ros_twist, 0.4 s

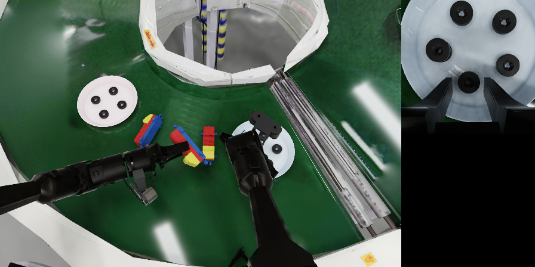R 459 -159 22, 31 -11 -95, -41 -91 -3, 37. L 401 -5 128, 58 -80 -14, -8 -23 97, 31. Camera 168 -115 748, 41 13 -90, 27 -96 -1

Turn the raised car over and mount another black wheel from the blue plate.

right_twist: {linear: {x: 0.000, y: -0.002, z: 0.000}, angular: {x: 0.00, y: 0.00, z: 0.00}}
right_gripper: {position: 0.037}
left_twist: {linear: {x: -0.002, y: -0.003, z: -0.001}, angular: {x: 0.00, y: 0.01, z: -0.02}}
left_gripper: {position: 0.000}
